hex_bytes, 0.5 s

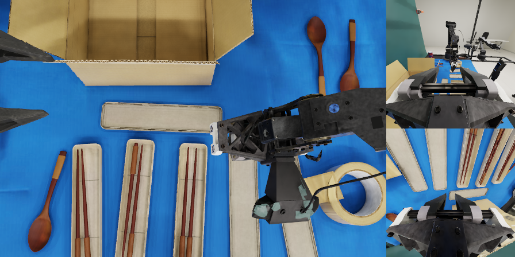R 90 587 99, -28 96 1, -96 -28 -4, 21. L -166 383 134, 100 1 -2, -2 -3 -100, 61. Camera 681, 2 98 21, 100 -2 0

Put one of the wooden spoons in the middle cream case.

66D57D7558897E4822A55800800800800800800000
